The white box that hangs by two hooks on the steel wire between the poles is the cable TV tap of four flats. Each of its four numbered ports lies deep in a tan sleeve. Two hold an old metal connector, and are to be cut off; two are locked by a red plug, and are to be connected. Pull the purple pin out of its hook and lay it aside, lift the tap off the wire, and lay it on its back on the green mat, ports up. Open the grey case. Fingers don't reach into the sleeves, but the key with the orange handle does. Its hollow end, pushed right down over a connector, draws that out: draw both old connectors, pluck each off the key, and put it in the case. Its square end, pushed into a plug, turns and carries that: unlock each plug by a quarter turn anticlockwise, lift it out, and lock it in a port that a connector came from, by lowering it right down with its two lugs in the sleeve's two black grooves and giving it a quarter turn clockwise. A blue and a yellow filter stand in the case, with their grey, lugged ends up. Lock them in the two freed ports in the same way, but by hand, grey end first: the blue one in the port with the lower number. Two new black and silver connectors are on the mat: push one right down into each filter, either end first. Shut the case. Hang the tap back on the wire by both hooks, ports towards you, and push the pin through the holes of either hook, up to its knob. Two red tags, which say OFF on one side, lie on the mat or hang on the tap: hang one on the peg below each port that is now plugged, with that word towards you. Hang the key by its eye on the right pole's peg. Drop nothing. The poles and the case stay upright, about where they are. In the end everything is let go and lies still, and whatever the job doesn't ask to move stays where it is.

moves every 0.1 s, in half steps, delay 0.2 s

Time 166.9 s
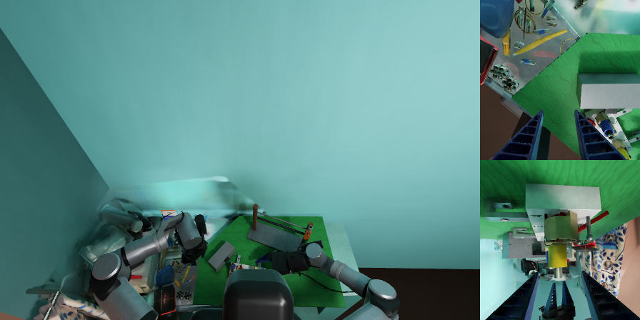C545 R515774349415553502497500400067e612713300 L450762352497600502565500576039e397687316

R494476498508496470500
R496486496506496464500
R494486496506494462500
R494486496506494462500
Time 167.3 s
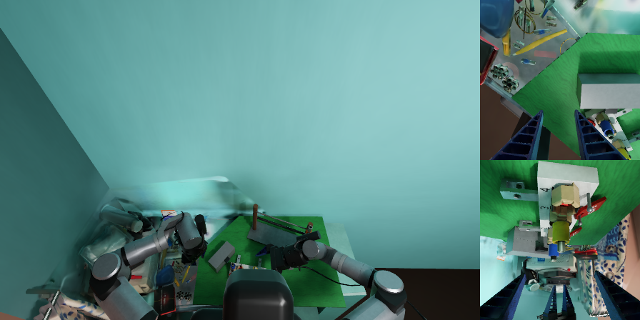C545 R515770349429570503498503400083e612700304 L450762352497600502565500576039e397687316

R496488494506492462500
R494490494506492462500
R496492496506494462500
R496492494506494462500e450474543
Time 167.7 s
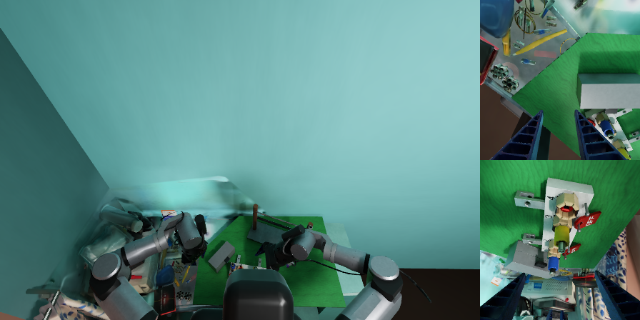C545 R516769349452588504502506400083e606690312 L450762352497600502565500576039e397687316

R496492494521452477500e468496528
R490492495534408492500
R498496500534400494500
R496496498534400494500
